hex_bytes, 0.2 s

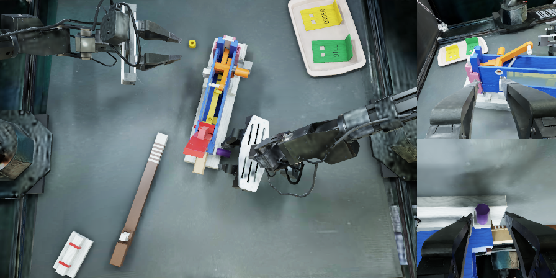R 28 831 171, -49 87 11, -22 0 -98, 36. L -70 696 360, 97 24 4, 1 14 -99, 24. Camera 874, -1 97 24, 100 1 0

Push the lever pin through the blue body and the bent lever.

7E380A72D7FE7F980C65E6F28197F96F07DE8109A5
